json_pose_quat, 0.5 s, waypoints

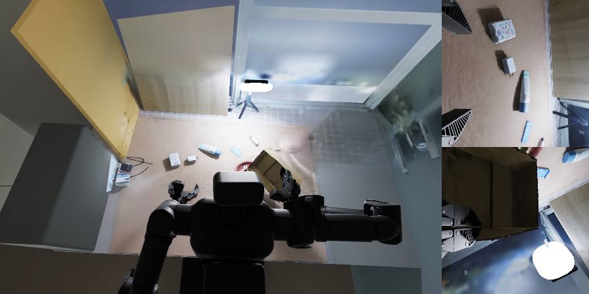R 337 -278 214, 94 11 -33, 35 -44 83, 4. L 275 234 101, 81 -9 -57, -12 -99 -1, 108. Camera -142 39 1366, 45 2 -89, 6 -100 1
{"right": {"position": [0.337, -0.278, 0.214], "rotation": [0.265, 0.674, 0.460, 0.513], "gripper": 0.004}, "left": {"position": [0.275, 0.234, 0.101], "rotation": [0.025, 0.885, -0.055, 0.462], "gripper": 0.108}}

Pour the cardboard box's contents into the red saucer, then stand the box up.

{"right": {"position": [0.344, -0.395, 0.142], "rotation": [0.041, 0.871, 0.183, 0.454], "gripper": 0.000}}
